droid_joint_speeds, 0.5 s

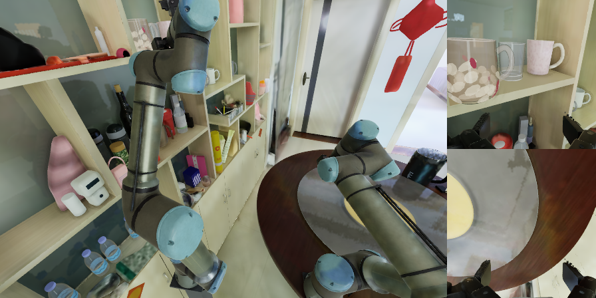R joints -71 -54 -113 -78 82 18, 374 -359 411, 45 1 -89, 0 100 1, 88. L joints -111 -80 -38 -86 146 158, 302 281 966, 78 58 -23, 60 -80 4, 88. Camera -357 -14 996, 81 19 -55, 17 -98 -9

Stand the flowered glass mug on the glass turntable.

[0.00, 0.00, 0.00, 0.00, 0.00, 0.00, 0.00, -0.05, -0.04, 0.10, -0.04, 0.08, 0.11, 0.00]
